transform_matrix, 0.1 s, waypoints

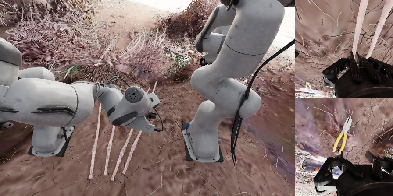R 427 -502 112, 14 -4 -99, 25 97 0, 72. L 86 -98 37, 34 -10 -93, 26 97 -1, 11. Camera -406 -126 773, 65 3 -76, 3 -100 0
right matrix: -0.957 0.255 0.137 0.427 0.252 0.967 -0.036 -0.502 -0.142 0.000 -0.990 0.112; gripper: 0.072
left matrix: -0.905 0.256 0.341 0.086 0.235 0.967 -0.102 -0.098 -0.356 -0.012 -0.934 0.037; gripper: 0.011

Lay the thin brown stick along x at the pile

right matrix: -0.956 0.258 0.139 0.427 0.255 0.966 -0.041 -0.502 -0.145 -0.003 -0.989 0.112
left matrix: -0.910 0.246 0.333 0.079 0.230 0.969 -0.085 -0.071 -0.343 -0.001 -0.939 0.155; gripper: 0.001
